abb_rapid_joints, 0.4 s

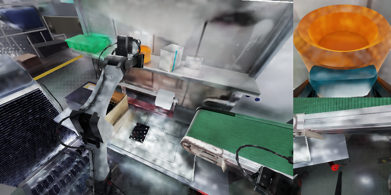R joints -12 78 98 -83 -6 -11, 281 -270 311, 46 1 -89, 1 -100 -1, 98. L joints 17 110 131 -41 -1 -1, 522 398 429, 88 30 -36, 32 -95 1, 63. Camera 26 11 731, 61 39 -69, 55 -84 1
T_ROB_R: MoveAbsJ [-11.8,77.8,97.7,-82.9,-6.1,-10.6], vmax, fine, tool0;
T_ROB_R: g_MoveTo 98.1;
T_ROB_L: MoveAbsJ [17.1,110.3,130.7,-41.4,-1.3,-0.8], vmax, fine, tool0;
T_ROB_L: g_MoveTo 62.8;

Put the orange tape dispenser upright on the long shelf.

T_ROB_R: g_MoveTo 98.2;
T_ROB_L: MoveAbsJ [17.0,113.3,134.3,-42.7,-0.5,-0.2], vmax, fine, tool0;
T_ROB_L: g_MoveTo 21.2;
